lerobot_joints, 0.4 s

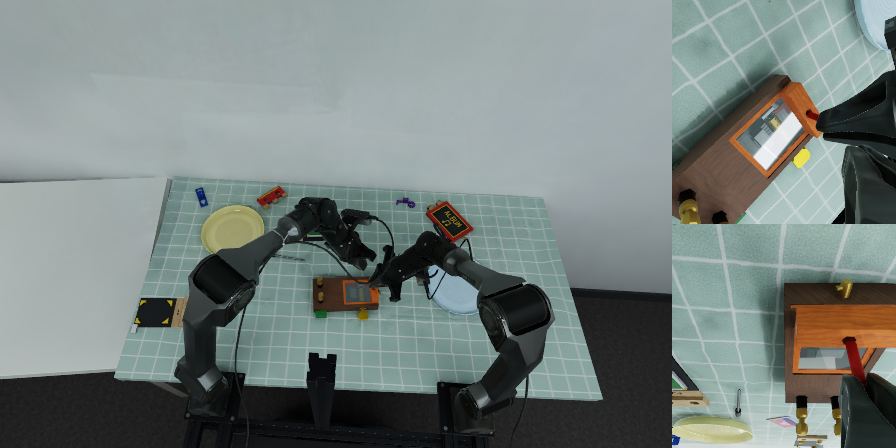R joints 23 101 -57 40 47 76, 269 -73 86, -6 49 -87, -99 -11 0, 6. L joints -35 110 -88 -32 63 5, 288 -34 152, -12 -50 -86, -47 -74 49, 0. Camera -141 30 1025, 53 1 -85, 6 -100 3
{"right_j1.pos": 23.0, "right_j2.pos": 100.5, "right_j3.pos": -56.6, "right_j4.pos": 40.2, "right_j5.pos": 47.5, "right_j6.pos": 75.7, "right_grip.pos": 6, "left_j1.pos": -35.1, "left_j2.pos": 109.7, "left_j3.pos": -87.9, "left_j4.pos": -32.0, "left_j5.pos": 63.0, "left_j6.pos": 4.9, "left_grip.pos": 0}

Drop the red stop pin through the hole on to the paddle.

{"right_j1.pos": 22.5, "right_j2.pos": 101.0, "right_j3.pos": -57.2, "right_j4.pos": 40.2, "right_j5.pos": 48.2, "right_j6.pos": 75.6, "right_grip.pos": 0, "left_j1.pos": -35.1, "left_j2.pos": 109.7, "left_j3.pos": -87.9, "left_j4.pos": -32.0, "left_j5.pos": 63.0, "left_j6.pos": 4.9, "left_grip.pos": 0}
